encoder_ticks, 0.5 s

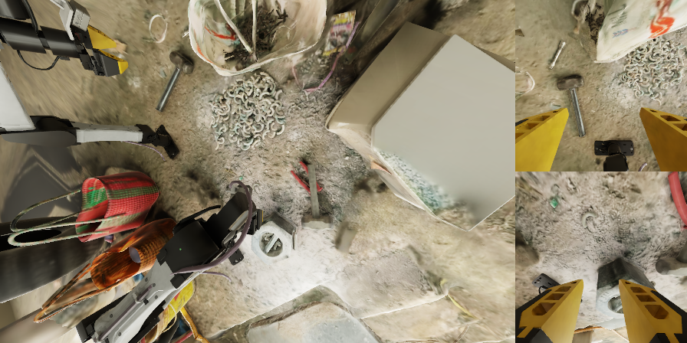R joints 10 88 73 -77 1 -43, 253 -269 128, -2 -1 -100, 79 -61 -1, 46. L joints 13 77 100 -84 6 12, 274 356 304, 49 1 -87, -1 -100 -1, 94. Camera 502 -281 573, -30 22 -93, 73 -58 -37
2158,3045,2880,1171,2058,1564,46,2201,2922,3180,1089,2120,2190,94

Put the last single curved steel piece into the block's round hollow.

2307,3181,2855,1339,2053,2016,46,2201,2922,3180,1089,2120,2190,94
